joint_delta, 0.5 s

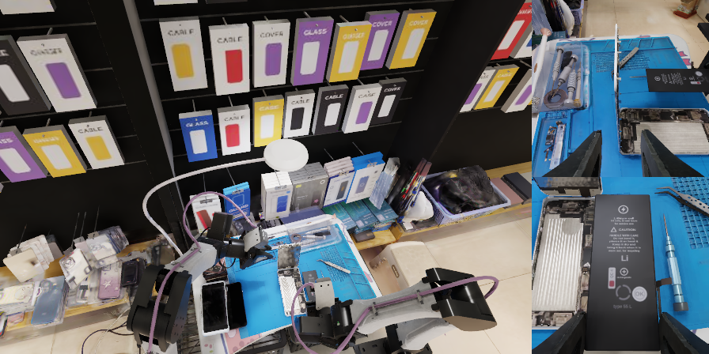R joints 77 80 35 -39 42 78, 158 -125 69, 68 -6 -73, -7 -100 2, 46. L joints -26 108 67 -11 57 45, 319 -6 136, -8 -90 -43, -100 7 4, 25. Camera -139 99 1000, 66 -14 -74, -21 -98 0

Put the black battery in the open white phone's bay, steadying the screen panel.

R485609574549485478489 L469526516545480460499
